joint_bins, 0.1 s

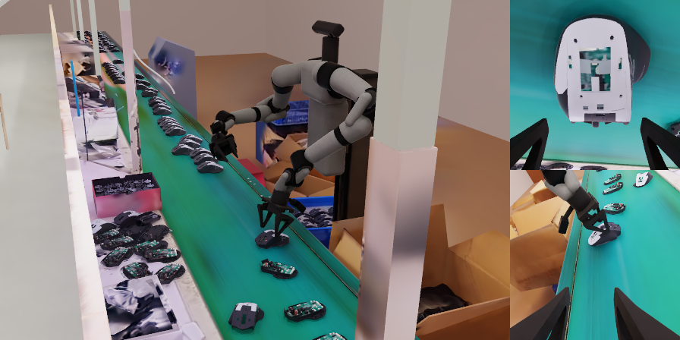R joints 12 54 -1 -131 34 27 -72, 344 -65 194, -11 96 -27, 94 1 -35, 37. L joints -23 84 -61 -125 -81 -11 -41, 321 277 53, 34 7 -94, -24 97 -1, 78. Camera 916 1763 842, -32 -88 -34, -94 34 0

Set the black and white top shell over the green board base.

128 128 128 128 128 128 128 108 122 136 126 119 132 127 127 222
